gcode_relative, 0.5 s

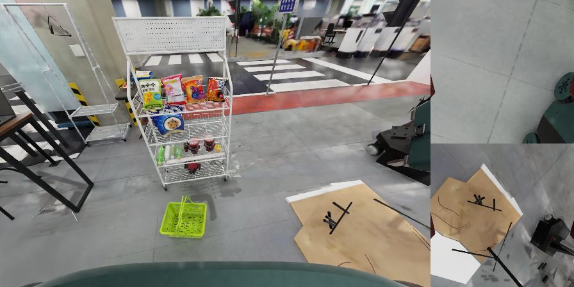R 400 -483 1164, 50 -27 -83, 73 -39 56, 86. L 96 506 508, 30 16 -94, 49 -87 0, 86. Base. Head 0 41. Camera 110 -1 1428, 76 1 -65, 0 -100 -1

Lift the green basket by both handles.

T2 G91 G1 X0.0 Y0.0 Z0.0 A0.0 B0.0 C0.0 S85.4
M100 (base) 24.4 -5.4 -2.4
